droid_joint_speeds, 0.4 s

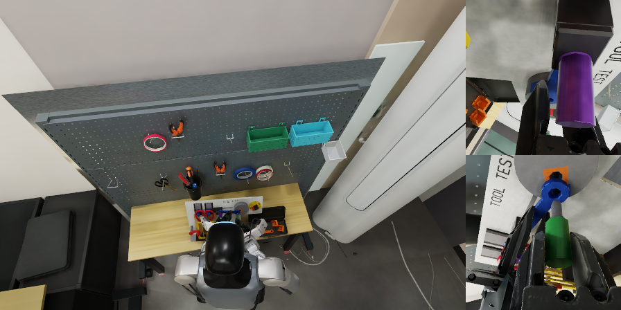R joints -3 -28 51 -30 89 -24 -35, 249 -29 194, 80 38 -46, -29 -42 -86, 20. L joints 2 2 -22 -17 -90 3 30, 294 7 182, 83 -41 -39, 39 -9 92, 14. Camera -149 -17 1328, 57 2 -82, 4 -100 0

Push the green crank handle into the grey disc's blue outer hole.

[-0.05, -0.08, -0.05, -0.03, 0.16, 0.07, 0.00, 0.94, 0.01, 0.01, 0.01, 0.00, -0.01, 0.00, -0.01, 1.00]
